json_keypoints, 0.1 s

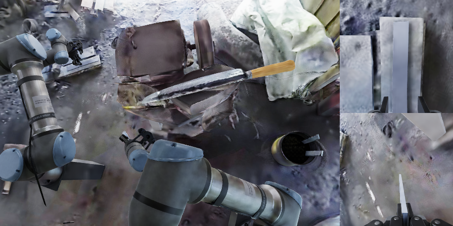R 218 169 325, 22 51 -83, -37 -75 -55, 8. L 649 782 61, -2 1 -100, -84 -54 1, 42. Camera 162 -217 1431, 21 21 -96, 30 -95 -14
{"right": {"points": [191.5, 108.3, 425.5, 223.1, 179.5, 333.2, 212.7, 158.5, 317.6]}, "left": {"points": [650.5, 779.9, 180.7, 622.5, 765.0, 60.9, 674.6, 798.4, 60.5]}}

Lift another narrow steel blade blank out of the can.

{"right": {"points": [188.2, 127.5, 421.5, 217.7, 200.3, 330.2, 211.7, 185.0, 318.3]}, "left": {"points": [650.4, 780.0, 180.7, 622.6, 765.0, 60.8, 674.6, 798.4, 60.6]}}
